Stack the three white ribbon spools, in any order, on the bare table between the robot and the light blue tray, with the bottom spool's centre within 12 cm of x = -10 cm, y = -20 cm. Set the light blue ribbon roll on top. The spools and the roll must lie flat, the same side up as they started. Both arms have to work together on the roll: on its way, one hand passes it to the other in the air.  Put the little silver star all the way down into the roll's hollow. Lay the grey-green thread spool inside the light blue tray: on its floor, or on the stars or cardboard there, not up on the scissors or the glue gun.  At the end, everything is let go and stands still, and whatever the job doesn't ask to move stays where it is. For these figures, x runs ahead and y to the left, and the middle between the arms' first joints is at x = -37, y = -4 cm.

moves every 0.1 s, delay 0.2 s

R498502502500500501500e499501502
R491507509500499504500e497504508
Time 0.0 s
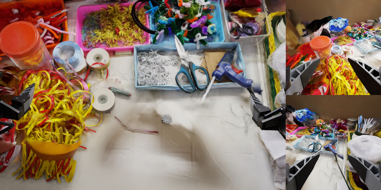C568 R579665313482558579598501521080e565653194 L431661319527557578594501466080e436653200

R480514519500498508500e494509518
R467519529500496511500e490513528
R453521538499494513500e487515537
R438520545499491514500e485515546
R422516550499488514500e482513552
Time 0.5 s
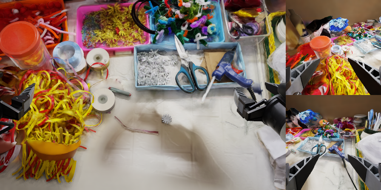C568 R566674323469556577595515527080e562656203 L431661319527557578594501466080e436653200

R406511552499485513500e480509558
R394503550500482510500e479504563
R386496543500480507500e477497565
R384491535501478502500e477491566
R387489526502478498500e477484565
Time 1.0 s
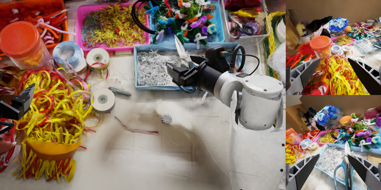C568 R523681345442550564581533548080e554659227 L431661319527557578594501466080e436653200

R396488518503478493500e477478562
R410490511504479489500e477473558
R427492508505481487500e479469553
R444496507506484485500e481468546
R461499509507487484500e483468538
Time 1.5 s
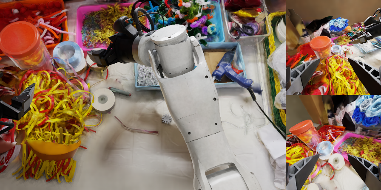C568 R468681355428559536557523578080e544649259 L431661319527557578594501466080e436653200

R474499511507490485500e485470531
R485499512507493487500e488474524
R492497511506495490500e491480517
R497497508503497494500e495487510
R499497504502499497500e497494505
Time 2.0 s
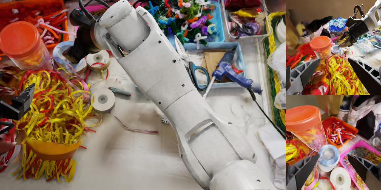C568 R456683359439573530547502588080e538637273 L431661319527557578594501466080e436653200

R499498501
hold
hold
hold
R498505501500500500460
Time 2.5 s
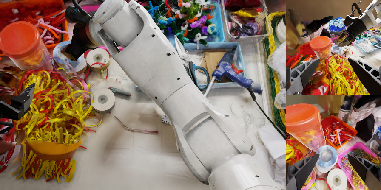C568 R456682360441574531546500589080e537635276 L431661319527557578594501466080e436653200

R497509503500500500460
R496510504500500500470
R495508504500500500489
R495509504
R495510504
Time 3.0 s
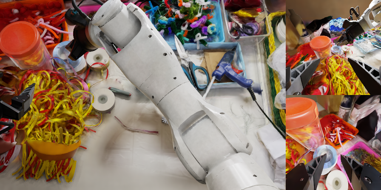C568 R455686361441575531546500589038e535634276 L431661319527557578594501466080e436653200

R494513504
R492516504
R492514503
R494509501
R496502501500500501464
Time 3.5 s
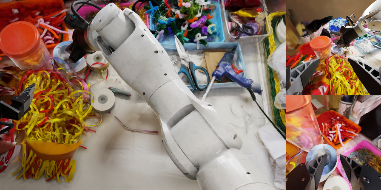C568 R453693363441575531546499589036e530630277 L431661319527557578594501466080e436653200

R498499501500500501464
R500499501500500500478
R500499501500500500484
R499499500500500500484
R499499500500500500484
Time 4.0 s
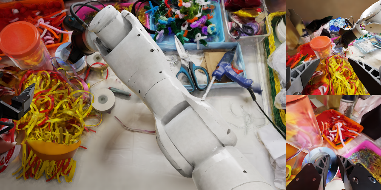C568 R451695364441575531546500589017e529629278 L431661319527557578594501466080e436653200

R502486499
R506473498
R508469498
R510472498
R506484499
R503496501
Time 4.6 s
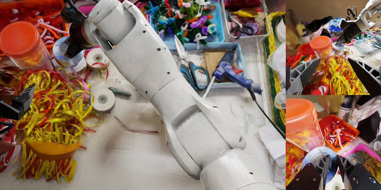C568 R453683362441575530546500589017e533631277 L431661319527557578594501466080e436653200

R502502499e505499502
Re504498502
R502500502
R501499502
hold
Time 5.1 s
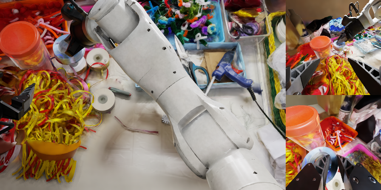C568 R454682362441575531546500589017e535632278 L431661319527557578594501466080e436653200

hold
hold
hold
hold
R504501501e503501500
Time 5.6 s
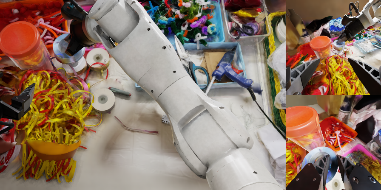C568 R454682362441574531546500589017e536632278 L431661319527557578594501466080e436653200

R514503504500500502490e511503500
R528504506499499504490e523507500
R546508508499499504490e534509499
R560508510500499504490e545509497
R573508507501498504490e554509494
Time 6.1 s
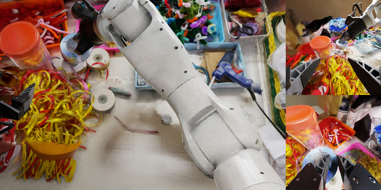C568 R461682363437572529544502590017e542633277 L431661319527557578594501466080e436653200

R583506502501497503490e561506489
R591504495501496502490e565503484
R596500488502495501490e567498479
R597498479502494499490e568493474
R595495471502492497490e566487470
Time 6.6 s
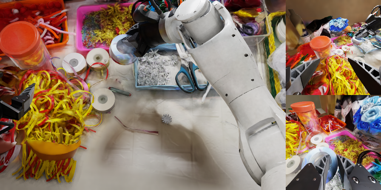C568 R496682362429566525536503593017e569635271 L431661319527557578594501466080e436653200

R590492464502491496490e561481467
R584489459501491495490e556477466
R577489455500490493490e549474466
R567488456500490493490e541472468
R556488459500491494490e533473471
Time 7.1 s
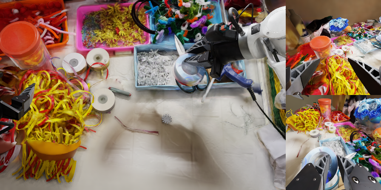C568 R537677342428568514519500598017e597628256 L431661319527557578594501466080e436653200

R544490464499493494490e525476475
R532493472498495495490e517481482
R519495483499497497490e510488489
R508498493e504495495
R502500497
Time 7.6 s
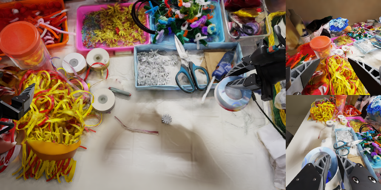C568 R559671323433574503505500600017e611617244 L431661319527557578594501466080e436653200

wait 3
Le499500500
L500500500500501501500e495499499
L499500500500503502500e488497498
L499500501500505503500e482495497
L498501501500505505500e476492497
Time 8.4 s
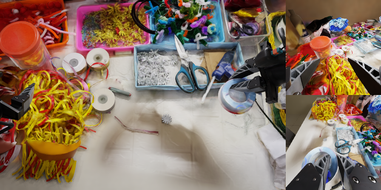C568 R560671323433574503505500600017e611616243 L431661319528557578594502465080e433652199

L498501501499506506500e472490496
L499502500499508506500e467487497
L499501501499509506500e463483498
L500503500498510506500e460480500
L501502501498511507500e458476502
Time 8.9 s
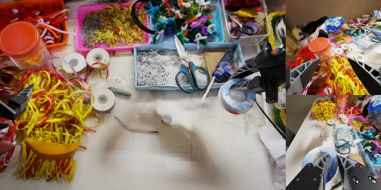C568 R560671323433574503505500600017e611616243 L430661320532559574588511454080e419646199

L502503501497511507500e457471504
L503504501497512507500e456467507
L504505500496513506500e457463511
L505506500495512506500e459459515
L506506500495512506500e461456520
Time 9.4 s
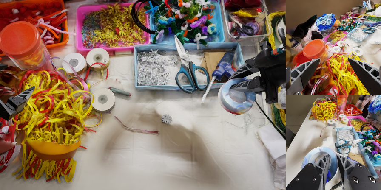C568 R560671323433574503505500600017e611616243 L432661321540566564574518436080e398631203

L509507500494512505500e465453524
L510508500493511505500e469451530
L511508501493511506500e474450534
L512509501493511505500e480450538
L514510501493510505500e486450542
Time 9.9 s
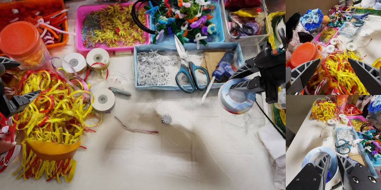C568 R560671323433574503505500600017e611616243 L437663321545574550560517422080e383610215

L515512501492509505500e493452546
L517512502492508504500e499455549
L519514502492507504500e506459550
L518514503493506505500e512461550
L521515503494506505500e517465551
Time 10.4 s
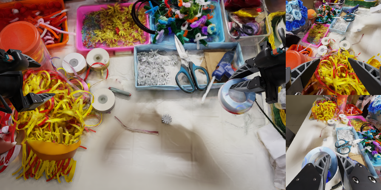C568 R560671323433574503505500600017e611616243 L446669322546583531544509411080e380585240

L522517502493505505500e522470550
L522517501494504505500e527474548
L523517502495504505500e530479545
L523518500495504505500e532483542
L524518500496504504500e534487539
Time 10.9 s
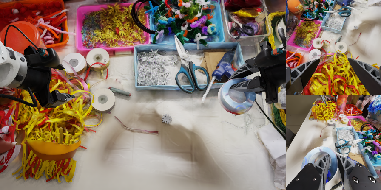C568 R560671323433574503505500600017e611616243 L458676323541589519537503407080e392569263

L523518499497503504500e534490535
L521518498497502504500e534493530
L520517497497502504500e532496526
L518515498498502503500e530498522
L517513498499502502500e527499518
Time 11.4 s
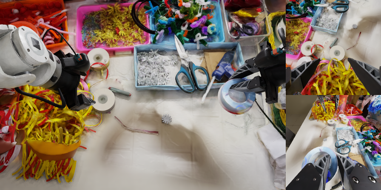C568 R560671323433574503505500600017e611616243 L469683323536592513533501406080e408564279

L513512498499501503500e523500515
L511510497e519501511
L509507498e514501508
L505504499499501501500e508501505
L501502500e504501502
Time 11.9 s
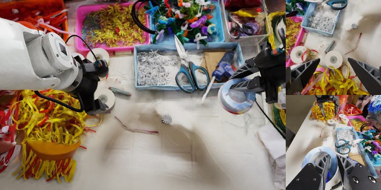C568 R560671323433574503505500600017e611616243 L477689322533594511531500405080e420563286

hold
hold
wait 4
L499510501
L497520502
L497523500
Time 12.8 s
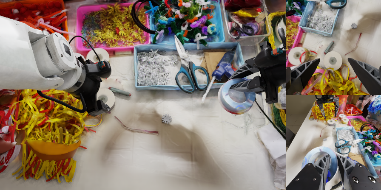C568 R560671323433574503505500600017e611616243 L477690322533594510530500405080e422564287

L497521500
L499518500
L499517500
L500513499
L500509499
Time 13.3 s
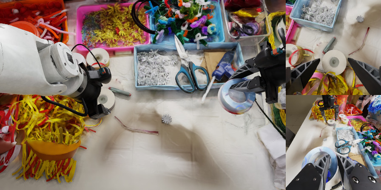C568 R560671323433574503505500600017e611616243 L476700322533594510530500405080e424571290

L500504500501500500473e508499503
L500501501501500500473e507497502
L499500500500500501485
L499500500500500500486
L499500500500500500486
